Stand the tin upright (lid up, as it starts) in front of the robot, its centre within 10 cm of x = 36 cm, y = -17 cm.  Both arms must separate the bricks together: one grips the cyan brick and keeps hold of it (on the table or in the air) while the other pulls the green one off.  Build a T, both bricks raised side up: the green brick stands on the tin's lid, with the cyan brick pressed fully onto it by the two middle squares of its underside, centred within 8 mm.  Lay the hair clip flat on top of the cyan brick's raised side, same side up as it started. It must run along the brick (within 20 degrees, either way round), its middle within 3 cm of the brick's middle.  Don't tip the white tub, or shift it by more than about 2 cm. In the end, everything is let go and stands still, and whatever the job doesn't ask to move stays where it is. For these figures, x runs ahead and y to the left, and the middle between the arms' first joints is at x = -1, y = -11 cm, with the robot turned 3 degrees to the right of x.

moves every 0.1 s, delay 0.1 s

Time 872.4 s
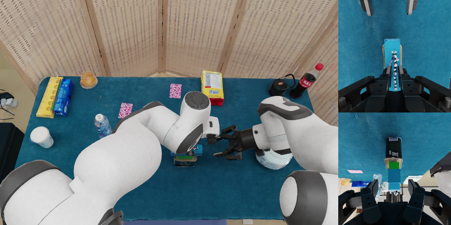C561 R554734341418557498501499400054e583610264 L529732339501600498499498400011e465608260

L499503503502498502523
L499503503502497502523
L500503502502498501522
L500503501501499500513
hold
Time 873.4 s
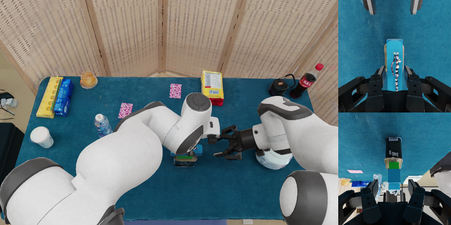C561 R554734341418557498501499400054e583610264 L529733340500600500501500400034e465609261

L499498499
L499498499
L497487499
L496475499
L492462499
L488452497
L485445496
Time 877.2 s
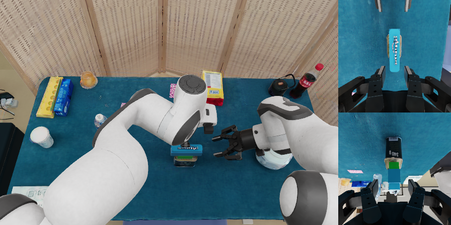C561 R554734341418557498501499400054e583610264 L523712340500600500501500400034e460607247

done
